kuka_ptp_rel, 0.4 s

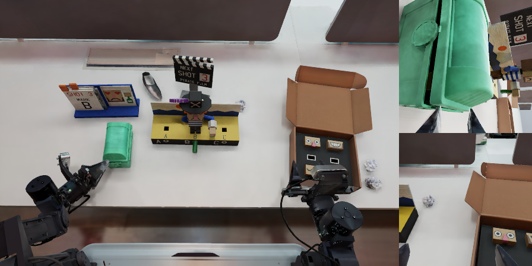R joints -2 17 16 -9 -4 1, 255 -300 196, 98 3 -21, 3 -100 -2, 71. L joints 24 80 9 46 57 -52, 297 277 82, 78 -57 -26, 5 -37 93, 19. Camera -2 -3 876, 46 -1 -89, 0 -100 1

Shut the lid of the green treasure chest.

R: GRIP(72.1)
L: PTP_REL {A1 7.94, A2 -8.97, A3 0.49, A4 -17.77, A5 6.70, A6 8.33}
L: GRIP(18.0)
